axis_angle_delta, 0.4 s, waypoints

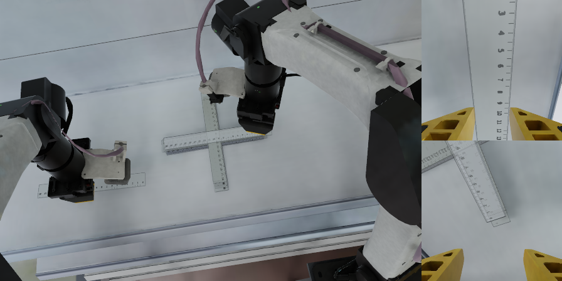R 312 -93 105, -2 -1 -100, 92 -38 -1, 48. L 239 250 71, -7 0 -100, -100 4 7, 27. Camera 9 -3 717, 39 2 -92, -14 -99 -8

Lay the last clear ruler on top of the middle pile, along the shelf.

right position: -1.0 -12.7 2.9; rotation: 0.00 -0.02 -1.00 29.2; gripper: 4.8
left position: 5.7 -16.4 1.6; rotation: 0.06 -0.85 0.53 3.7; gripper: 2.2
